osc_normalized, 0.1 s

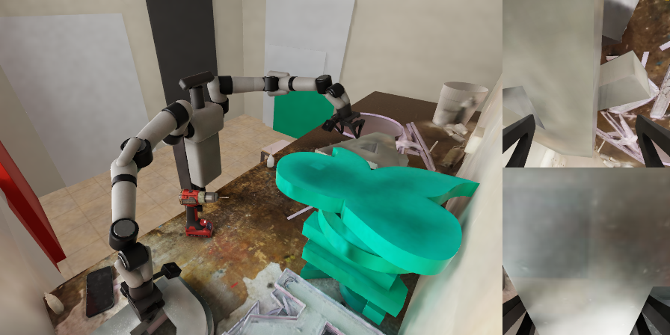R 354 -641 93, -8 -16 -98, 99 -14 -6, 70. L 606 258 337, 34 20 -92, -85 49 -20, 86. Camera 793 -752 804, -47 68 -56, 83 56 0

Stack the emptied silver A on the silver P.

[0.000, 0.000, 0.000, 0.000, 0.000, 0.000, 0.36, 0.019, -0.012, 0.010, -0.004, -0.015, 0.017, -0.93]
